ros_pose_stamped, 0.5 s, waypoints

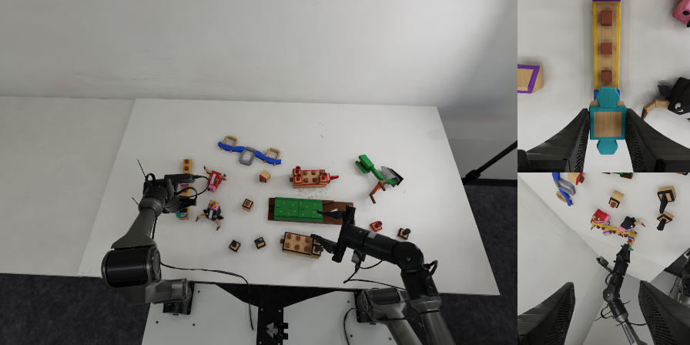R 169 -113 259, 45 77 -44, -85 23 -47, 60. L 271 334 76, 14 2 -99, 9 -100 -1, 31. Camera -81 34 996, 48 3 -88, 4 -100 -1
right_pose: {position: {x: 0.1686, y: -0.1132, z: 0.2586}, orientation: {x: -0.607, y: 0.594, z: 0.129, w: 0.511}}
right_gripper: {position: 0.0596}
left_pose: {position: {x: 0.2711, y: 0.3343, z: 0.0761}, orientation: {x: -0.997, y: -0.046, z: -0.069, w: 0.007}}
left_gripper: {position: 0.0307}

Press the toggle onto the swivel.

right_pose: {position: {x: 0.1688, y: -0.1129, z: 0.2587}, orientation: {x: -0.607, y: 0.594, z: 0.130, w: 0.512}}
right_gripper: {position: 0.0600}
left_pose: {position: {x: 0.2721, y: 0.3342, z: 0.0703}, orientation: {x: -0.996, y: -0.047, z: -0.069, w: 0.003}}
left_gripper: {position: 0.0000}
